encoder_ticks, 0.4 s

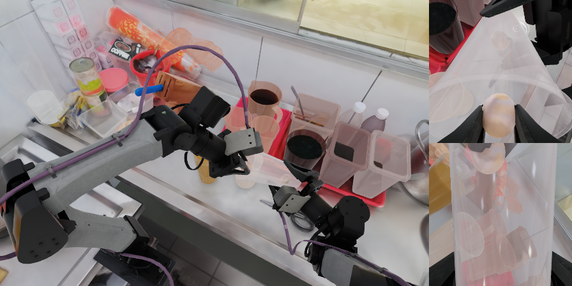R joints 10 87 23 63 -55 -57, 310 -37 207, 43 90 -1, 50 -23 83, 68. L joints -21 69 63 -46 28 28, 266 46 242, 34 -63 -70, -86 -51 4, 22. Camera -60 -49 767, 54 29 -79, 48 -88 0
2161,3034,2309,2765,1425,1399,68,1813,2838,2763,1526,2367,2371,22

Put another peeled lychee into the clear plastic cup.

2161,3034,2309,2765,1425,1399,66,1808,2834,2760,1558,2358,2365,20
